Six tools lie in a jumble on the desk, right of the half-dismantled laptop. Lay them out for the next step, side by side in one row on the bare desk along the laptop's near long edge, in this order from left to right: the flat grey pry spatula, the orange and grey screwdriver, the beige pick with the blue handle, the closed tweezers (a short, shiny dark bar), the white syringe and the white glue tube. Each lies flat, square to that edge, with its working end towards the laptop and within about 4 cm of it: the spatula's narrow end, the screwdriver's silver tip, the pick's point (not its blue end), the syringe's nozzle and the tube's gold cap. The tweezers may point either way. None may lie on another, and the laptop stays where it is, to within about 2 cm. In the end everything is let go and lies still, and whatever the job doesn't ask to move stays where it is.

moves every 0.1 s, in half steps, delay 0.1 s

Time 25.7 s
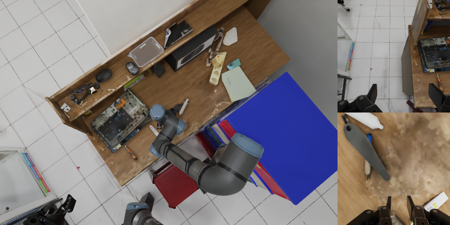C581 R482828294500600500509500400030 L381735194474588540580497560087

R542500527500428500500
R540500525500430500500
R539500523500434500500
R537502522500438500500
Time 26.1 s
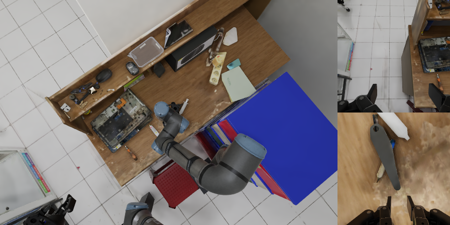C581 R487828298500600500538500408030 L381735194474588540580497560087

R535502520500444500500
R532502517500450500500
R528502515500456500500
R522500512500462500500
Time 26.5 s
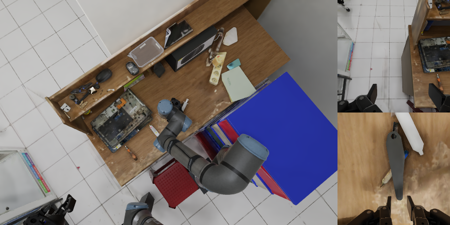C581 R491828300500600500559500419030 L381735194474588540580497560087

R519500509500470500500
R513500506500478500500
R510500504500486500500
R506500501500492500500
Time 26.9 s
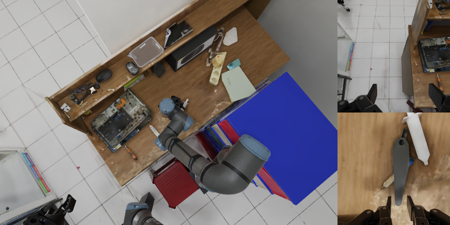C581 R493828302500600500569500428030 L381735194474588540580497560087

hold
hold
hold
hold
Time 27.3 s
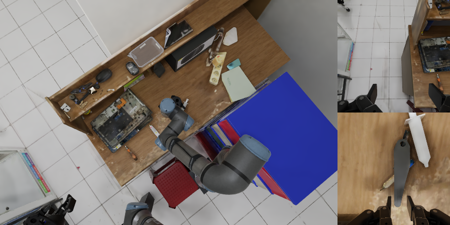C581 R494828302500600500571500430030 L381735194474588540580497560087

hold
hold
R500506500500500500505
R502510500500498500505
R502520500500498500505
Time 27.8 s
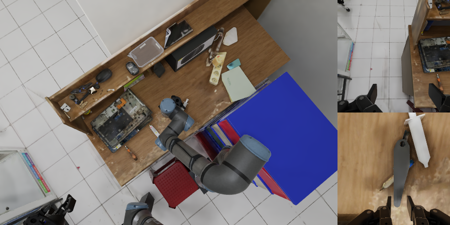C581 R494828302499600500571501430030 L381735194474588540580497560087

R502528500498498498505
R502532500
R500532500
R500526500
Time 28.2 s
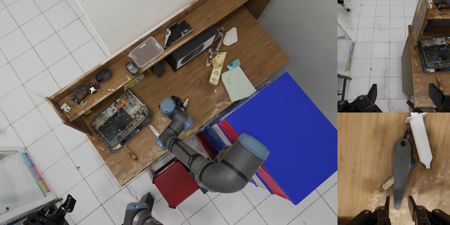C581 R494831302500600500572500431035 L381735194474588540580497560087

R500522500
R500516500
R500512500
R500510500
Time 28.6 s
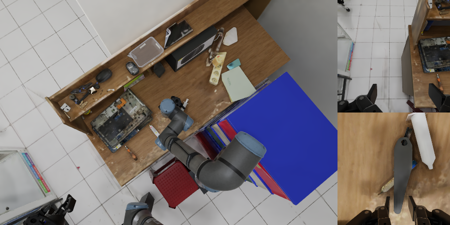C581 R494833302500600500572500431035 L381735194474588540580497560087

R500506500
R500504500500500500464
R500502500500500500464
R500502500500500500464
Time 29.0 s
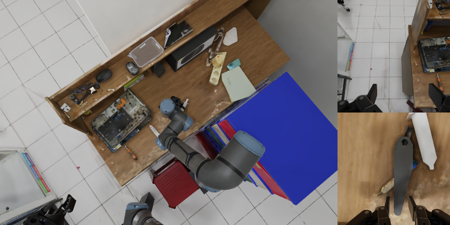C581 R494834302500600500572500431035 L381735194474588540580497560087

hold
R500500500500500500477
R500500500500500500481
R500486500500500500481
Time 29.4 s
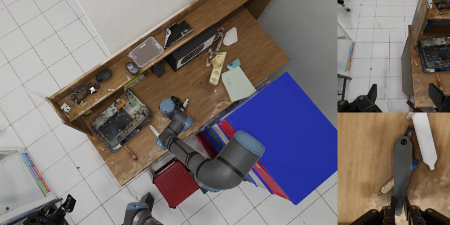C581 R494834302500600500572500431018 L381735194474588540580497560087

R500474500500500500481
R500458498
R498444502
R498452502502520502490
R498464502502542500490
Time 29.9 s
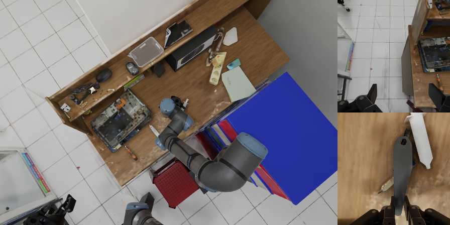C581 R495831302501600499572499430018 L381735194474588540580497560087

R498478502502580500490
R498486502502614500490
R498492502500638500490
R498494502500654500490
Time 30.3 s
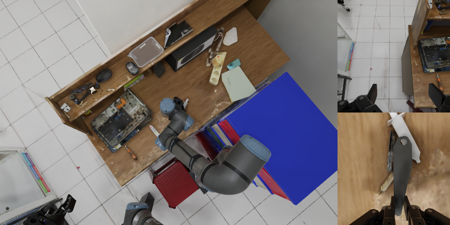C581 R495828302501600500549500413018 L381735194474588540580497560087

R498494502500642502490
R498496502500624502490
R500496502502588500490
R498496502502556500490
